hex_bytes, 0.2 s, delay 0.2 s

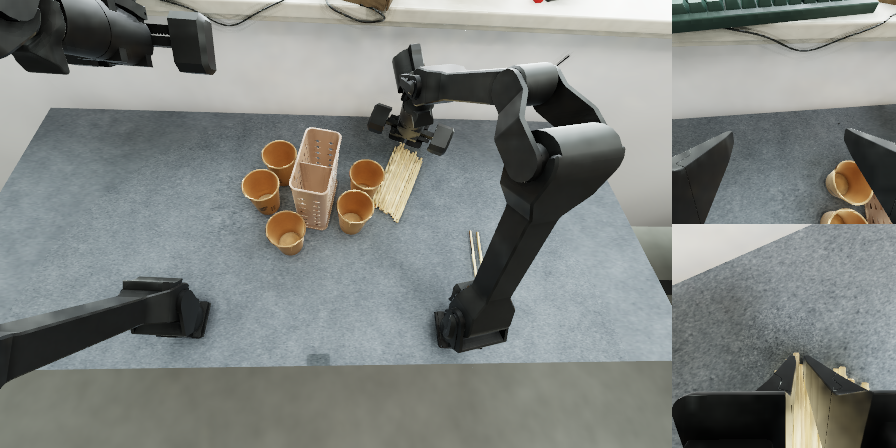R 201 514 467, 18 92 36, 91 -2 -41, 6. L -235 259 390, 5 66 75, 100 -1 -5, 86. Camera 546, 4 91 41, 100 -5 0

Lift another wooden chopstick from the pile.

7E8801848800800800E91800800800800800800000
